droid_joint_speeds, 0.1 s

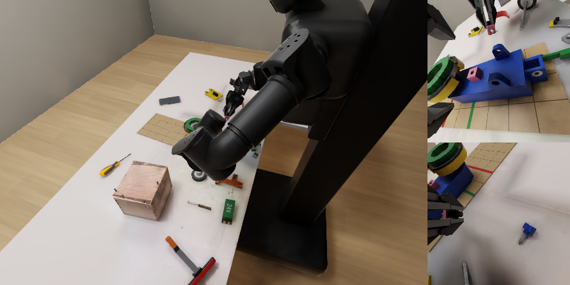R joints 22 -42 21 -122 -128 -6 -53, 272 -173 85, 28 36 -89, -85 -34 -41, 15. L joints -53 49 -99 -111 -77 -8 -23, 322 15 111, 29 -62 -73, 35 78 -52, 99. Camera 57 743 851, 21 -65 -73, -95 -31 0

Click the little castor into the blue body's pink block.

[0.00, -0.01, 0.29, -0.10, 0.81, 0.03, 0.24, 1.00, -0.08, 0.06, 0.04, 0.45, -0.01, -0.19, 1.15, 0.07]
